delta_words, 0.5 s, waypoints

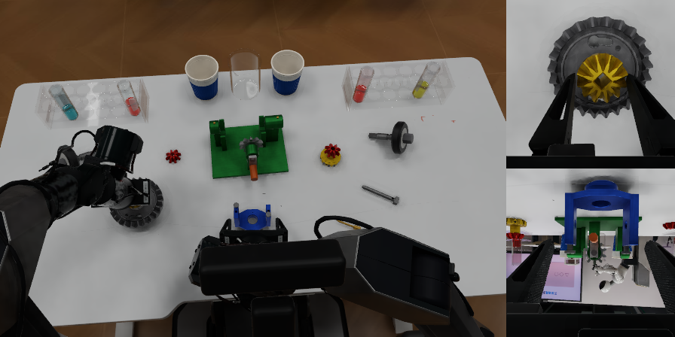R -8 748 278, -1 65 76, -100 0 -1, 85. L -251 745 336, -3 94 34, 100 1 6, 45. Camera 819, -1 88 47, 100 1 0

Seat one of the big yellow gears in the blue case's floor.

R right 19 up 23 away 9 tipnear 3 cw 7 tipleft 11 open 1 L right 7 up 29 tipaway 1 cw 3 close 45
